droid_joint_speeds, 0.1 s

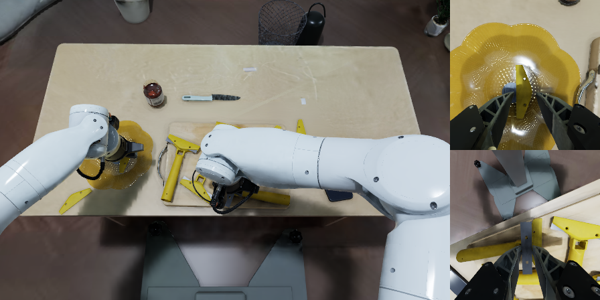R joints 4 -77 -30 -91 4 4 66, 367 -9 63, -1 -10 -99, 31 95 -10, 17. L joints 30 -32 -9 -87 -130 45 53, 451 309 23, 17 2 -99, 12 -99 0, 38. Camera 154 11 851, 38 1 -93, 6 -100 2

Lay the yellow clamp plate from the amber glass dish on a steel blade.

[-0.03, -0.10, -0.01, 0.10, -0.02, -0.05, 0.00, 0.84, 0.01, -0.03, 0.02, 0.05, 0.04, -0.01, -0.05, 0.51]
